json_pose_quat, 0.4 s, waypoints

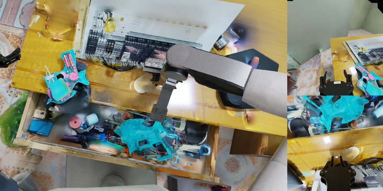R 388 -172 135, 8 -3 -100, 35 94 0, 24. L 469 317 239, 79 -24 -57, -30 -95 -1, 70. Camera 153 0 966, 23 -12 -97, -3 -99 12
{"right": {"position": [0.388, -0.172, 0.135], "rotation": [0.043, 0.175, 0.984, -0.007], "gripper": 0.024}, "left": {"position": [0.469, 0.317, 0.239], "rotation": [0.065, 0.876, -0.136, 0.458], "gripper": 0.070}}

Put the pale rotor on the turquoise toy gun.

{"right": {"position": [0.389, -0.172, 0.126], "rotation": [0.043, 0.175, 0.984, -0.008], "gripper": 0.019}}
